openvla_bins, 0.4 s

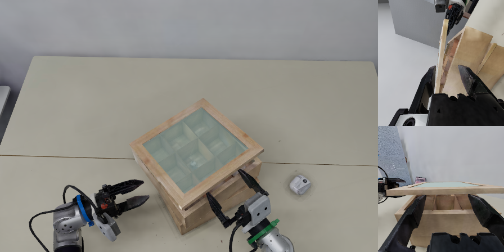R 79 127 789, -59 -73 34, 80 -51 31, 81. L -107 147 806, 94 -32 12, 18 75 63, 43. Camera 938, -4 -54 -84

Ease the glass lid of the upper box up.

129 127 126 129 127 128 255 126 121 123 145 129 135 133
